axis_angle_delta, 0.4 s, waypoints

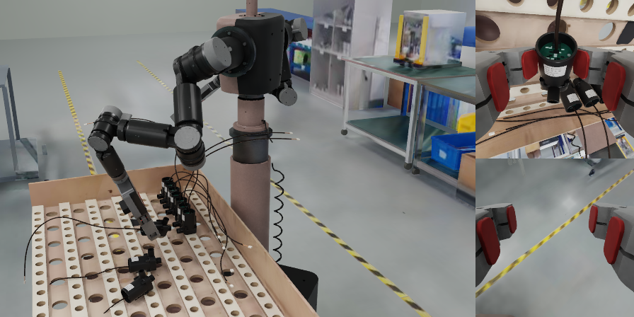R 536 -405 193, 76 1 -65, 2 -100 1, 106. L 144 492 80, -3 -49 -87, 72 -61 32, 40. Base. Camera -731 1816 896, 37 -86 -34, -92 -40 0

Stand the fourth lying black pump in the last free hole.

right position: 0.0 0.0 0.0
left position: -2.0 -1.9 0.9; rotation: -0.16 -0.86 -0.48 24.2; gripper: 4.0
base: 0.0 0.0 0.0
